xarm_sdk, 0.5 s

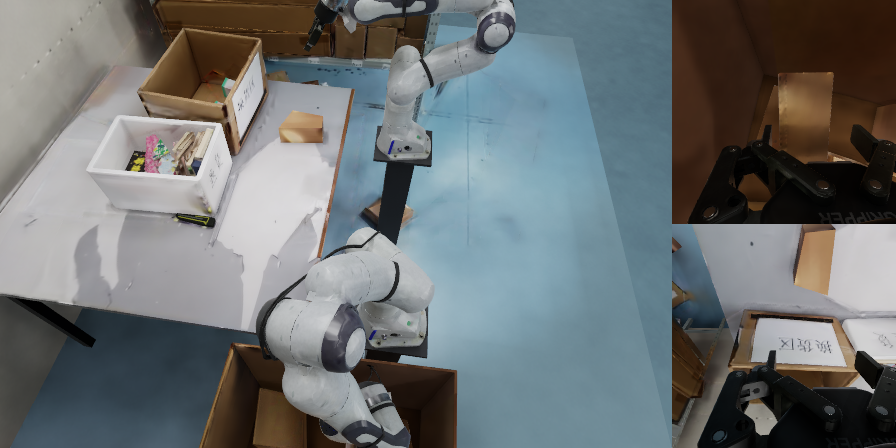R 349 -440 401, 49 1 -87, -2 100 0, 88. L -50 685 -134, -43 -11 -90, -24 97 -1, 88. Camera 59 884 1256, 8 -55 -83, -99 -14 0
right.set_servo_cartesian([349.0, -440.3, 400.6, 179.7, 29.4, -179.1])
right.set_gripper_position(847)
left.set_servo_cartesian([-49.5, 685.0, -133.7, -179.4, -26.1, -166.5])
left.set_gripper_position(847)

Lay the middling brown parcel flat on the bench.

left.set_servo_cartesian([-48.6, 680.7, -132.0, -179.2, -25.9, -166.1])
left.set_gripper_position(850)
